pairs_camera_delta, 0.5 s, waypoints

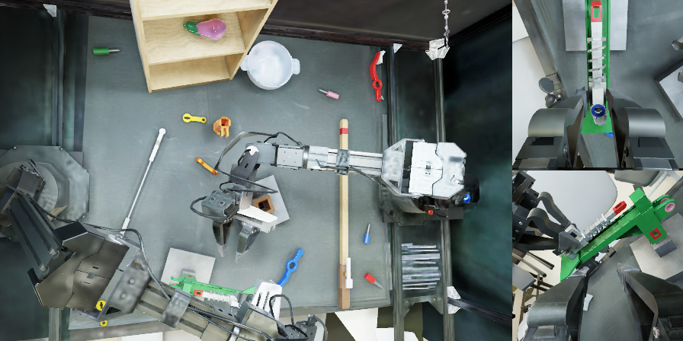R -52 174 705, -24 96 14, -86 -28 43, 28. L -39 270 697, -38 -1 93, 28 -96 10, 17. Camera 850, 26 -7 -96

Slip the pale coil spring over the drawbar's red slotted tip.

R: position x=+1 y=+0 z=+0 rotation rx=+0.0 ry=+0.0 rz=+0.1 grip=+1 | L: position x=-4 y=-1 z=+3 rotation rx=+0.4 ry=-0.5 rz=+0.1 grip=-13
